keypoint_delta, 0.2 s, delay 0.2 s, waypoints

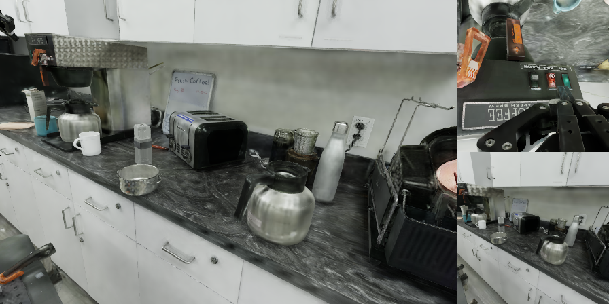R -769 -38 886, 4 71 70, -97 -13 19, 0. Camera 379, 3 35 94, 100 -9 0

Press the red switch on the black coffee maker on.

R496550530494500501502500499
